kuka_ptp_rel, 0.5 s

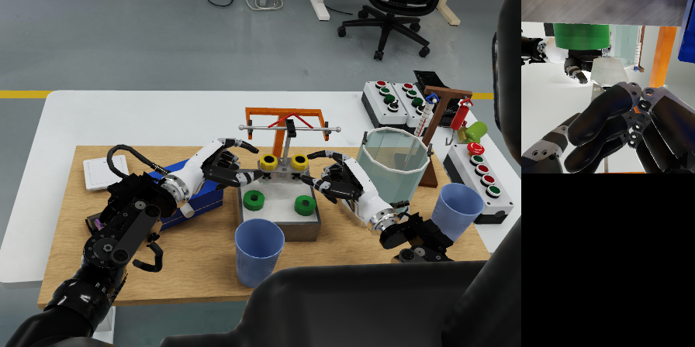R joints 20 1 52 77 -79 -22 2, 482 -24 156, 34 87 35, 93 -36 -2, 51, tips -47 118 181, -49 188 196, -54 128 145, -73 134 134, -93 140 125. L joints -31 18 -59 -69 62 -16 -2, 490 72 164, 2 -99 14, 100 1 -3, 51, tips 34 99 189, 36 184 201, 41 122 149, 63 127 142, 84 130 134. Camera -116 200 742, 70 -16 -70, -12 -99 10

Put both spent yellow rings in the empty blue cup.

R: PTP_REL {A1 0.17, A2 0.23, A3 -0.10, A4 -0.05, A5 -0.11, A6 -0.13, A7 -0.24}
R: GRIP(47.8)
L: PTP_REL {A1 0.07, A2 0.00, A3 0.00, A4 -0.36, A5 0.09, A6 0.17, A7 0.21}
L: GRIP(48.4)
